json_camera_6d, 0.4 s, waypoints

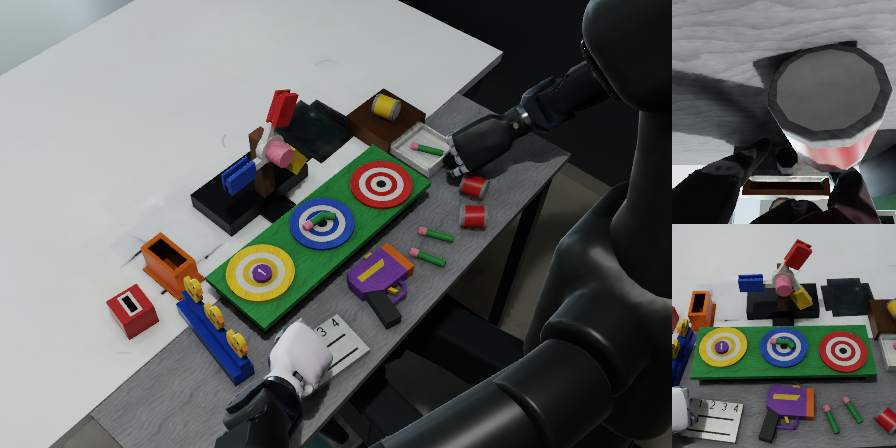R 227 -108 1398, -45 14 88, -69 57 -44, 22, tips 12 99 168, 13 140 185, -2 93 119, -22 96 123, -41 100 123. L -64 227 1114, -20 45 87, 68 -57 46, 23, tips 31 108 165, 32 154 173, 30 105 106, 50 108 102, 68 113 99. Camera 1036, 0 -62 -78
{"right": {"position": [0.227, -0.108, 1.398], "rotation": [0.568, 0.807, 0.159, -0.689, 0.572, -0.444], "gripper": 0.022, "thumb": [0.012, 0.099, 0.168], "index": [0.013, 0.140, 0.185], "middle": [-0.002, 0.093, 0.119], "ring": [-0.022, 0.096, 0.123], "little": [-0.041, 0.100, 0.123]}, "left": {"position": [-0.064, 0.227, 1.114], "rotation": [-0.702, -0.685, 0.194, 0.682, -0.569, 0.459], "gripper": 0.023, "thumb": [0.031, 0.108, 0.165], "index": [0.032, 0.154, 0.173], "middle": [0.030, 0.105, 0.106], "ring": [0.050, 0.108, 0.102], "little": [0.068, 0.113, 0.099]}}

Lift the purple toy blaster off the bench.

{"right": {"position": [0.221, -0.116, 1.395], "rotation": [0.544, 0.820, 0.177, -0.696, 0.559, -0.450], "gripper": 0.030, "thumb": [0.012, 0.099, 0.167], "index": [0.013, 0.140, 0.185], "middle": [-0.002, 0.093, 0.119], "ring": [-0.022, 0.096, 0.123], "little": [-0.041, 0.100, 0.123]}, "left": {"position": [-0.063, 0.229, 1.114], "rotation": [-0.704, -0.680, 0.205, 0.683, -0.567, 0.460], "gripper": 0.030, "thumb": [0.031, 0.108, 0.165], "index": [0.032, 0.154, 0.173], "middle": [0.030, 0.105, 0.106], "ring": [0.050, 0.108, 0.102], "little": [0.068, 0.113, 0.099]}}
